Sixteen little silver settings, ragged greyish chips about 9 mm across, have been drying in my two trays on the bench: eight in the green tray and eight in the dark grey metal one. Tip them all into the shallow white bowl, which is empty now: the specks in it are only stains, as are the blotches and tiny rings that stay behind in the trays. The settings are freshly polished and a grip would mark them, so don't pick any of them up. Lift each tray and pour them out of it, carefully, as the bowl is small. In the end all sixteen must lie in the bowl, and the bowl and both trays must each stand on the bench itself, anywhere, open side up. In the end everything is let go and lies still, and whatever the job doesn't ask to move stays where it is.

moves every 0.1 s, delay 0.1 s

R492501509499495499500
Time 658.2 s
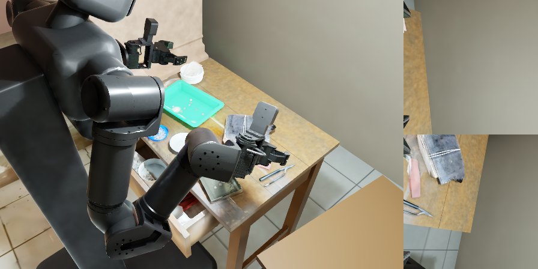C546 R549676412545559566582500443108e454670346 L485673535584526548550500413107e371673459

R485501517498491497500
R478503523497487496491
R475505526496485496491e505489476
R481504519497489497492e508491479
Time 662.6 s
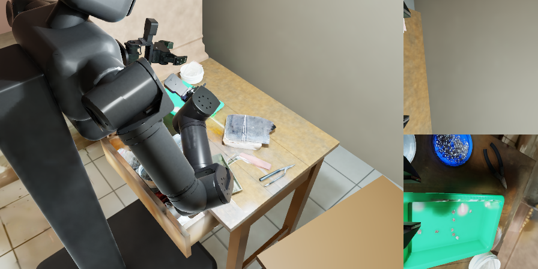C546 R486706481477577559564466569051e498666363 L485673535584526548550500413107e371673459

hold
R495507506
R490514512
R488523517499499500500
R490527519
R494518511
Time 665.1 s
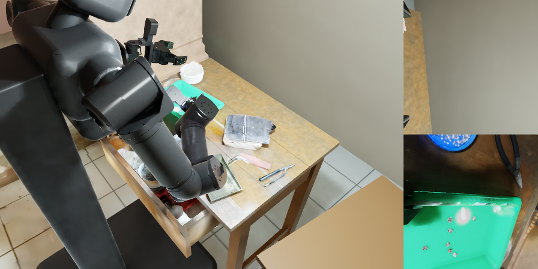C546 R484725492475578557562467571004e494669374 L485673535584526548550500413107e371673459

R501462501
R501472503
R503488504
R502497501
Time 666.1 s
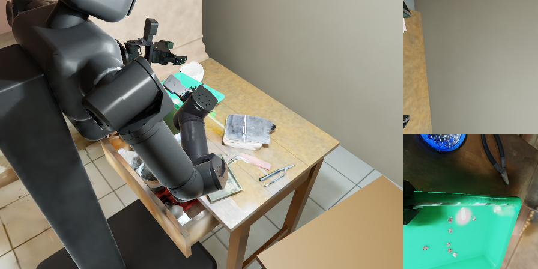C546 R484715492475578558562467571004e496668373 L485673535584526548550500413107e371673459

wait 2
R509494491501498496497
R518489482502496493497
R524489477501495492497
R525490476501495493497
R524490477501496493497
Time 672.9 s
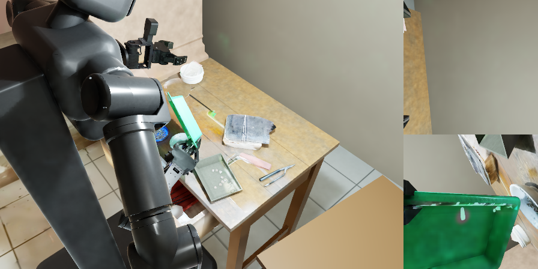C546 R497690433549498587427445540004e482647318 L485673535584526548550500413107e371673459

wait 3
R506499503498500504497
R511499506496500509497
R517497508494500513497
R518497509493500516497
R519497509493499517497
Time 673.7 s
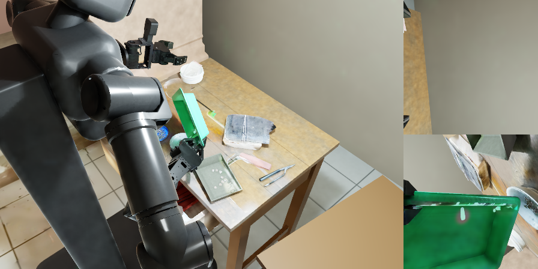C546 R502691435549513587436437545004e488643317 L485673535584526548550500413107e371673459

R519498510493499516497
R519499510493499516497
R519501510494500516497
R520500510494500515497
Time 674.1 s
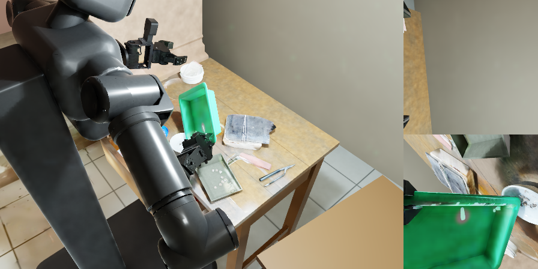C546 R509693438542535584454428553004e498635317 L485673535584526548550500413107e371673459

R519500510493499516497
R519498510493499516497
R518496509494500515497
R517497509494500515497
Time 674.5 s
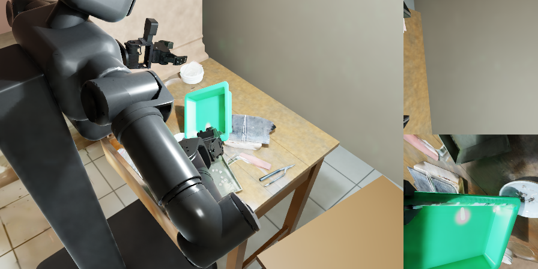C546 R516695441531553579473425561004e506629319 L485673535584526548550500413107e371673459

R517499509493499515497
R517503509493500515497
R516506510493501515497
R508506516494502516497
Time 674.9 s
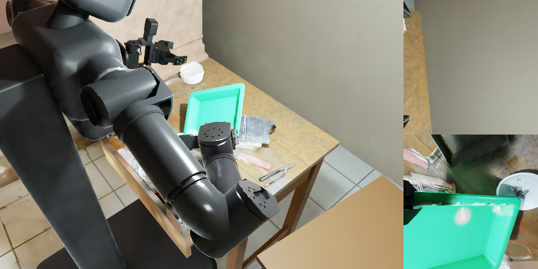C546 R520697443515568572492428569004e511628323 L485673535584526548550500413107e371673459

R502504521494503516497
R493504527495504516497
R487505531495505516497
R481507532496505515497
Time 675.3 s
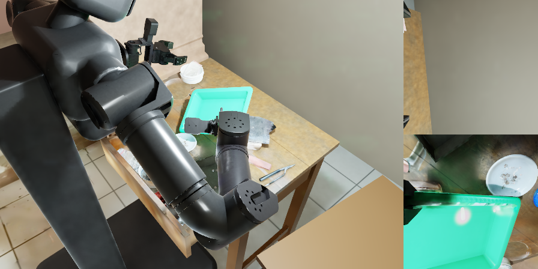C546 R519701451502577564513436576004e511639331 L485673535584526548550500413107e371673459

R479507531497505513497
R481507526497504510497
R479506525498504510497
R477507526498505510497
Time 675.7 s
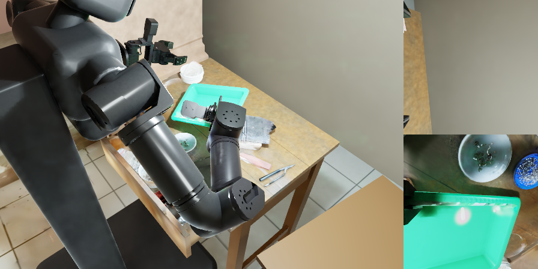C546 R512704462493579560529444577004e508651343 L485673535584526548550500413107e371673459

R474508528498505511497
R483505518499502507497
R483504517499502506497
R479506521498504507497
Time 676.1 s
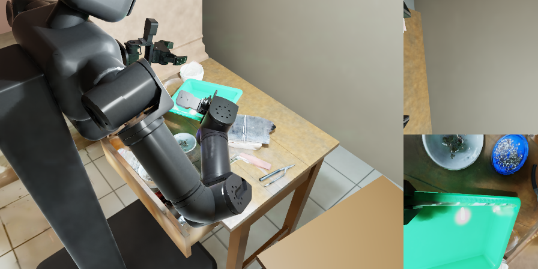C546 R504707471487580559541450576004e504659352 L485673535584526548550500413107e371673459

R471506527499504509497
R482504518499502506497
R483505517499503505497
R480508521499504506497
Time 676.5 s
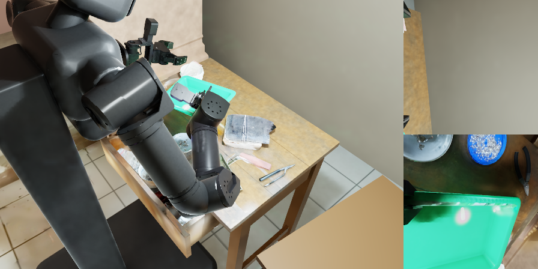C546 R496710480483580558550456575004e499665361 L485673535584526548550500413107e371673459

R471509526500504508497
R482505517500503505497
R484510514500502503497
R486517513499502503497
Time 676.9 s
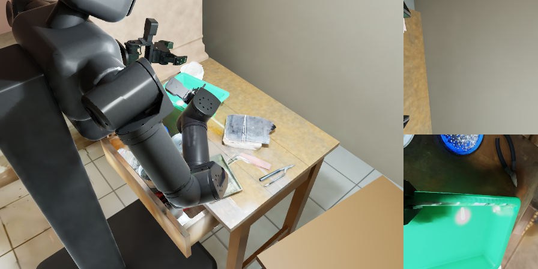C546 R489713488480578559558461572004e494669369 L485673535584526548550500413107e371673459

R483518513499501504497
R486514510500501504497
R491512506
R496512502
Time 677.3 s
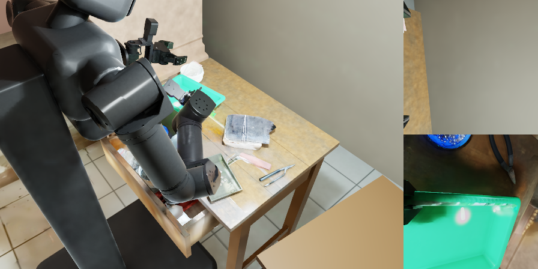C546 R484719492478578559561464570004e490670373 L485673535584526548550500413107e371673459

R498511500
R497509500
R496507500
R497506500e507497501
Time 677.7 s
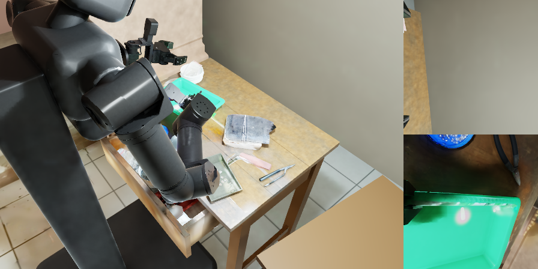C546 R484723493478578559561464570004e489671374 L485673535584526548550500413107e371673459

R497505500e508497501
R501505499
R500505500
R499504500
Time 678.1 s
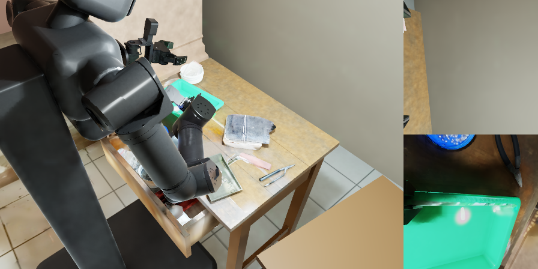C546 R483725493478577559561464570004e491670374 L485673535584526548550500413107e371673459

R499502500
hold
hold
hold
R499499499500500500529
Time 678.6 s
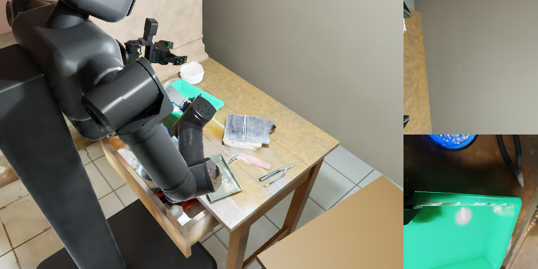C546 R483726493478577559561464570004e491670374 L485673535584526548550500413107e371673459

R498497498500500500529
R496481494500500500537
R494467490499501500521
R505461479499504502510
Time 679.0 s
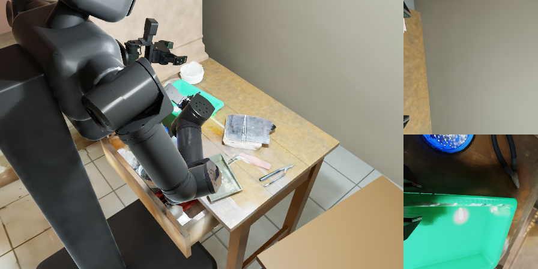C546 R482721491478578559562465570039e491670372 L485673535584526548550500413107e371673459

R518463468499506503500
R525475465498506503500
R521484469499505502500
R521490470499505502500
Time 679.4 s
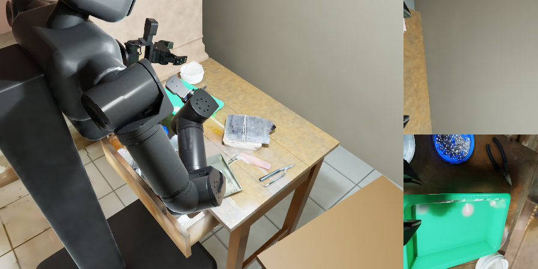C546 R487709481479578558567468567044e493668364 L485673535584526548550500413107e371673459

R513494479499503502500
R515495479499503501500
R517494473498503502500
R522495468498504502500
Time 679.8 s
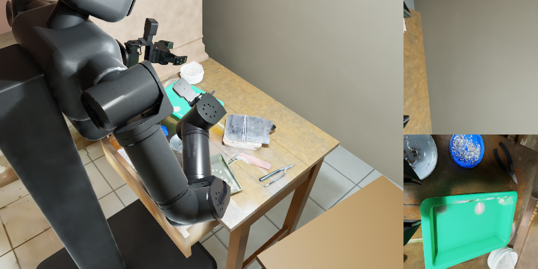C546 R494706470480579558572471563044e494666354 L485673535584526548550500413107e371673459

R515496479499503501500
R515497479499503501500
R518496474499504502500
R523497468498505501500
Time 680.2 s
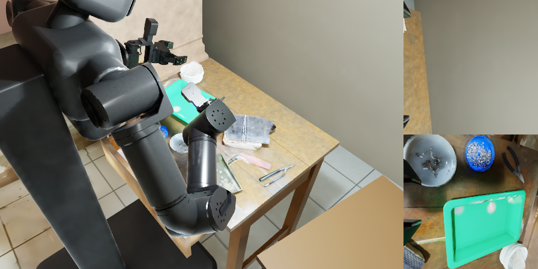C546 R501704461480579558575475561044e495662345 L485673535584526548550500413107e371673459

R515498478499503501500
R515499479499503501500
R519499474499504502500
R523499469498505502500
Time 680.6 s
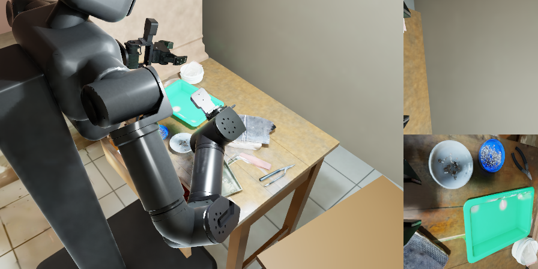C546 R508704451481579558579477557044e495658337 L485673535584526548550500413107e371673459

R516499478498503501500
R515500479498503501500
R517501475498505502500
R519502472498506502500
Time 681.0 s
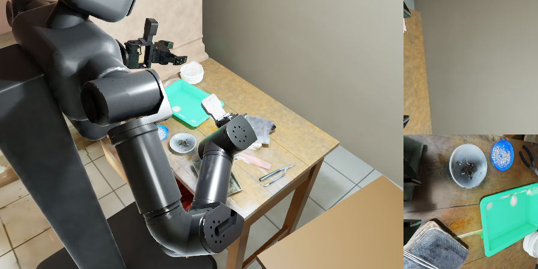C546 R515703442482580557582481553044e494653330 L485673535584526548550500413107e371673459

R515502477498504502500
R513504482498505502495
R510505485498505502495
R508505488498505502500
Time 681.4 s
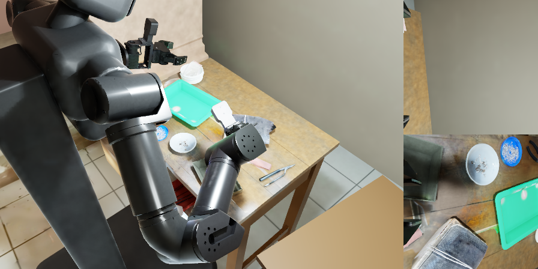C546 R520704434483581556587485548042e492650325 L485673535584526548550500413107e371673459

R507504491498504502500
R505502493499503502500
R504502494499503501500
R503502494
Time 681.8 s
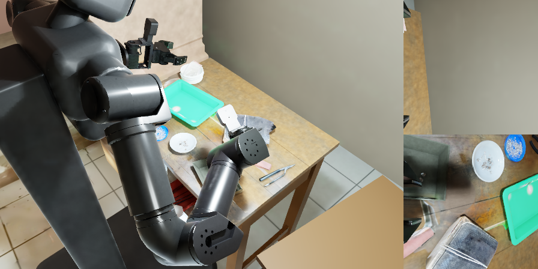C546 R523706430484582555589488543041e491649324 L485673535584526548550500413107e371673459

R503501496499502501500
R503501496
R503501496500502501500
R503501496
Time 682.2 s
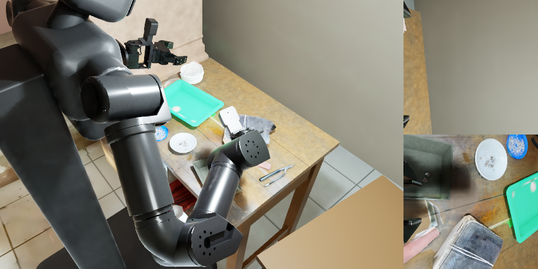C546 R524706429485582555590489541041e491649324 L485673535584526548550500413107e371673459

R501501498
hold
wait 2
R498507505
R495515510
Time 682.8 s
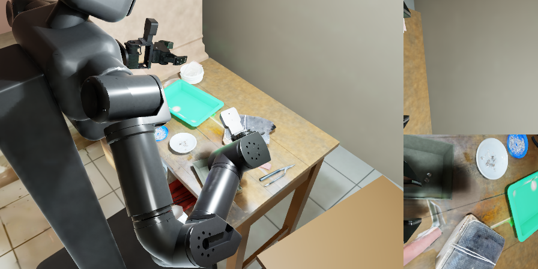C546 R524707428485582555591490540041e490650324 L485673535584526548550500413107e371673459

R494523512
R495527512500500501500
R498526508
R500523505
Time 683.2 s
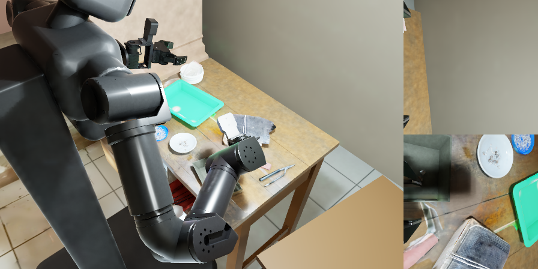C546 R522717432484582555591490540041e489654328 L485673535584526548550500413107e371673459

R502519502
R501516502
R502513502
R501511501
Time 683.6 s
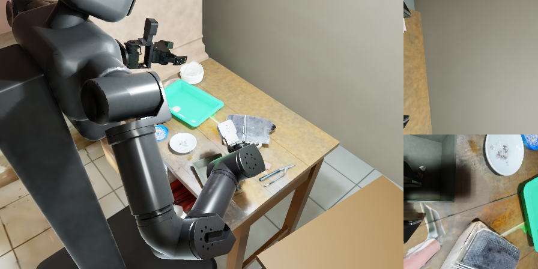C546 R523724433484582555591491540041e489656330 L485673535584526548550500413107e371673459

R501506501500500500460
R501502501500500500460
R501500501500500500472
R501500500500500500492
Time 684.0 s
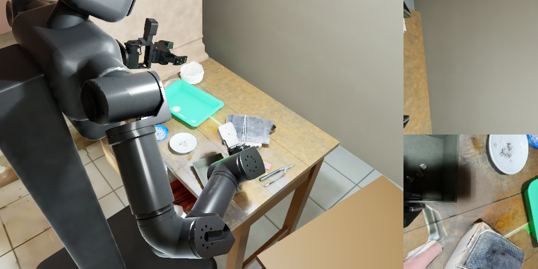C546 R523726433484582555591491540006e489657331 L485673535584526548550500413107e371673459

hold
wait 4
R500494500
R500488500
R500479500
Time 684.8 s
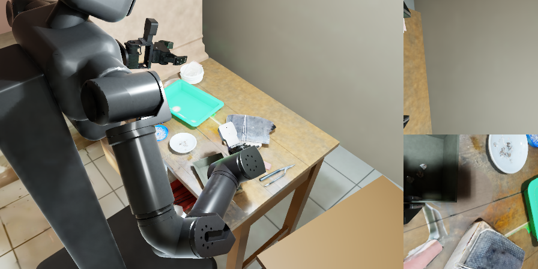C546 R523725433484582555591491540002e489656331 L485673535584526548550500413107e371673459

R500476500
R500484500
R499494500
hold
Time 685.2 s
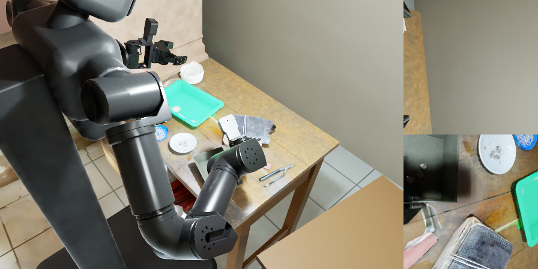C546 R523719434484582555591491540002e490655330 L485673535584526548550500413107e371673459

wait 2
R497489508501500499498
R494480517502500498498
R492479529504501498498
R491483534505502498498
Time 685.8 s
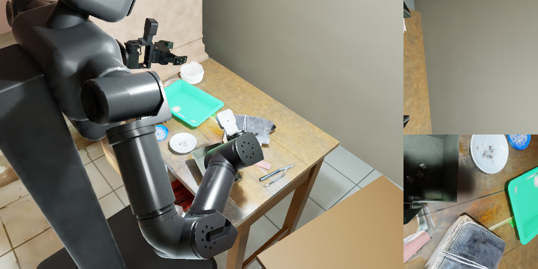C546 R522714437486581556592489539002e490656331 L485673535584526548550500413107e371673459

R491486533505501498498
R491489533505501498498
R491491536506502497498
R490491534506502498498
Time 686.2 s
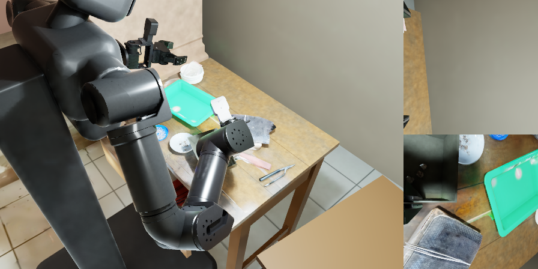C546 R519710450490578562592484535002e489661338 L485673535584526548550500413107e371673459

R489491534506502498498
R490490536506503497498
R490491533505502498498
R490490533506502497498
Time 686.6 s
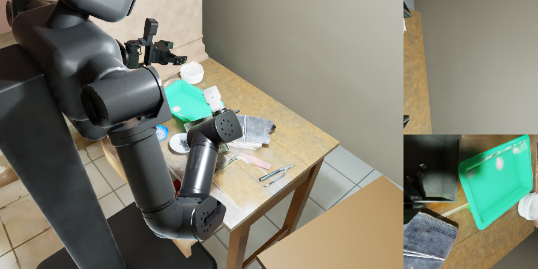C546 R515707463495573568593478530002e487666347 L485673535584526548550500413107e371673459

R490490534507503496498
R488491532507502497498
R489491532507502497498
R489490532508502496498
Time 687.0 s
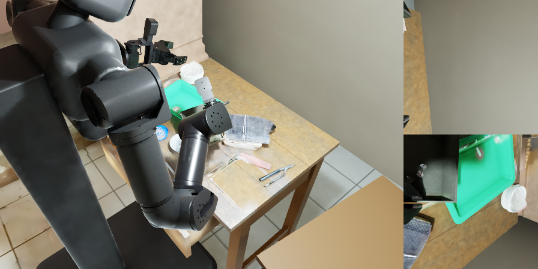C546 R511703476502567574593471524002e483670355 L485673535584526548550500413107e371673459

R488490529508502496498
R492495518505501498498
R493495514505501497498
R494493514507501496498
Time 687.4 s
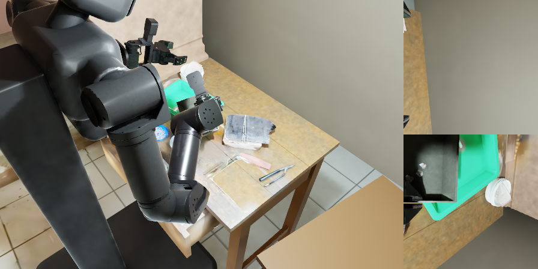C546 R508700486507560580592464519002e480672360 L485673535584526548550500413107e371673459

R490494513507500497498
R493497510505501497498
R494497508504501498498
R493492503508501496498e500498490
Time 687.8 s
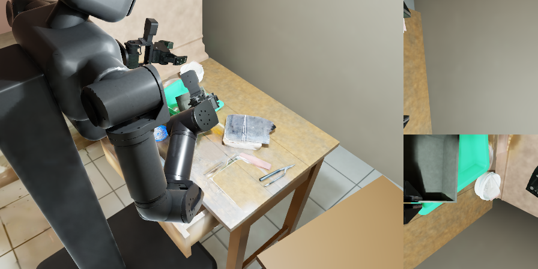C546 R506697490511552585590458514002e477673360 L485673535584526548550500413107e371673459

R492488498512501492498e499496480
R493495496507499495498
R495501498
hold
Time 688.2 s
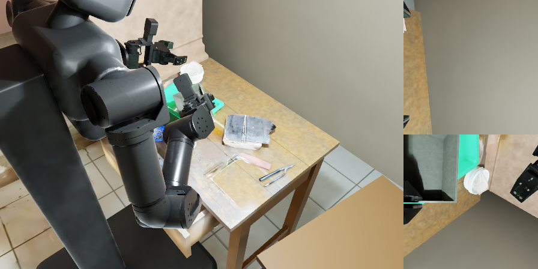C546 R503694490514541590587451508002e476672356 L485673535584526548550500413107e371673459

hold
hold
R498498497504500498498
R497496494508501495498
R495498489510501494498
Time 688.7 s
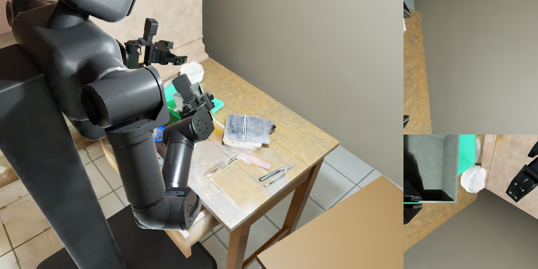C546 R503693490515536592586449506002e476672354 L485673535584526548550500413107e371673459

R493498486512500493498
R492500485511500493498
R493502486510500493498
R493500489509500494498
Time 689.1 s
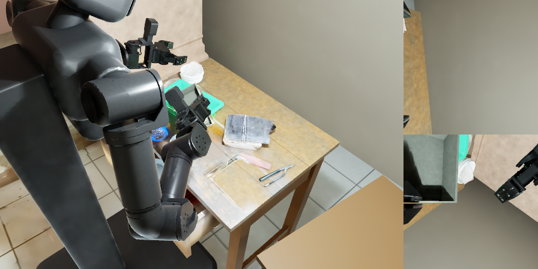C546 R500691485519518597580440495002e474670347 L485673535584526548550500413107e371673459

R494501490507500495498
R493499491506499496498
R494499491506499496498
R494498491507500496498
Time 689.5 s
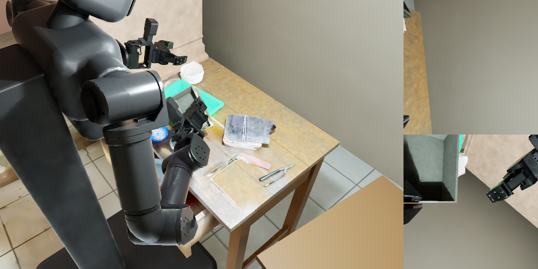C546 R498690482519506598576435489002e474668344 L485673535584526548550500413107e371673459

R494498492507500496498
R493499492506500496498
R494498491506500496498
R493498491507500496498
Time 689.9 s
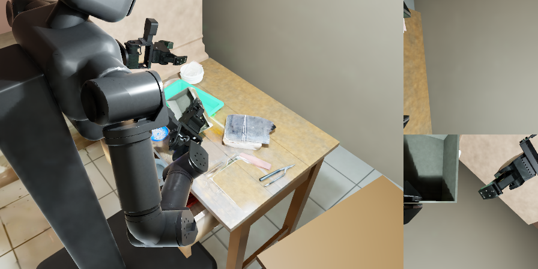C546 R496688478520493598571432481002e474668342 L485673535584526548550500413107e371673459

R494499491507500496498
R493499491506499496498
R494498491506499495498
R494497491507500495498
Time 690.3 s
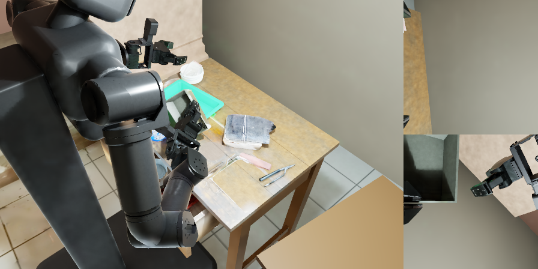C546 R493687474519482597567430474002e475667342 L485673535584526548550500413107e371673459

R494498491507500496498
R493498491507500496498
R493497491508500495498
R493498491508500495498
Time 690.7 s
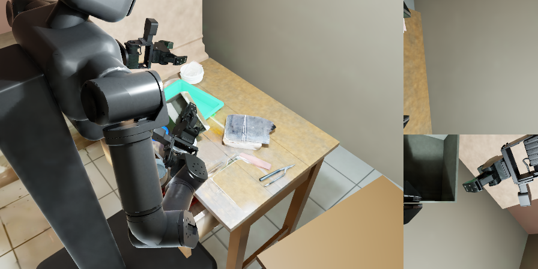C546 R491686469518471594562429466003e475667342 L485673535584526548550500413107e371673459

R494499492507500496498
R495499494505499497498
R497499497503499498498
R498499498503500498498
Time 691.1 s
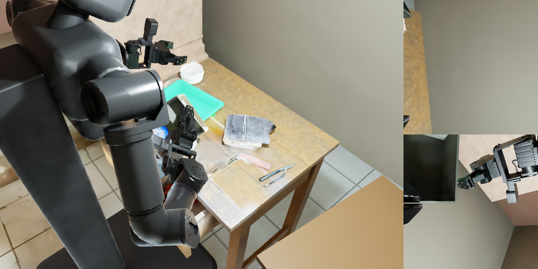C546 R489685466515462591558429461003e476668343 L485673535584526548550500413107e371673459

R497499497503500498498
R497499497503500498498
R497498497504500498498
R497499497504500498498
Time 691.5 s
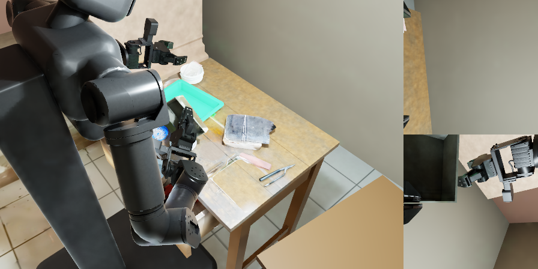C546 R488685464514458590556429457003e477668343 L485673535584526548550500413107e371673459

R497499498503500498498
R498499499
R499498501
R499499501
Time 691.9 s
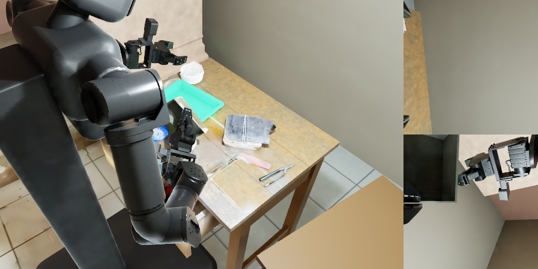C546 R487685463513455588554429455003e477668344 L485673535584526548550500413107e371673459

hold
R499498501
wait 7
R503500507496500503498
R507500513492499506498
R511501516488500509498
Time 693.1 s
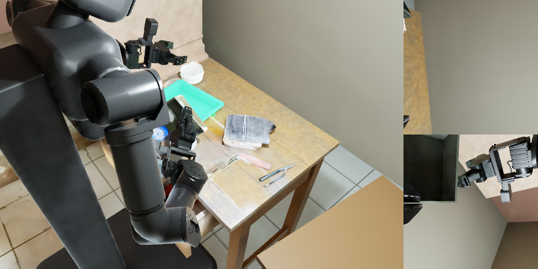C546 R488685466514459590557429458003e476668344 L485673535584526548550500413107e371673459

R514504519485500509498
R513504519484500510498
R514505518485501510498
R513506517485501510498
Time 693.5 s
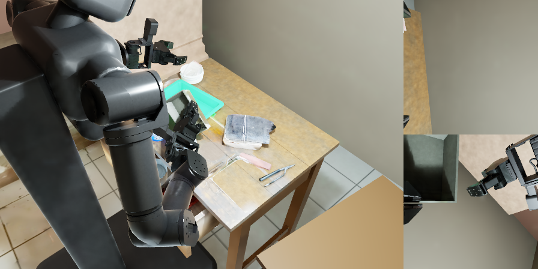C546 R493687474518482597567430475003e475668342 L485673535584526548550500413107e371673459

R513506519485500510498
R512504518485500509498
R512504518485501509498
R512502518486501510498
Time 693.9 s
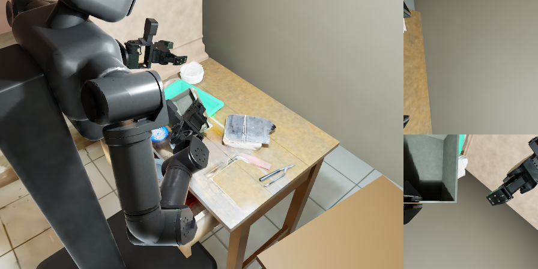C546 R498692482519509598577436491003e474669344 L485673535584526548550500413107e371673459

R512500518486500510498
R512501516485500509498
R511502516485501509498
R509506513486500509498
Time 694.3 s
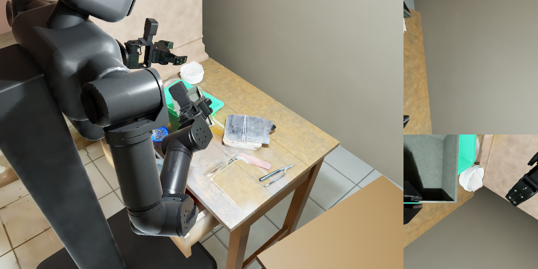C546 R502695488516535592585448505003e475671352 L485673535584526548550500413107e371673459

R508508510486499509498
R513511493485499509498
R516509479486498509498
R514506482491499504498
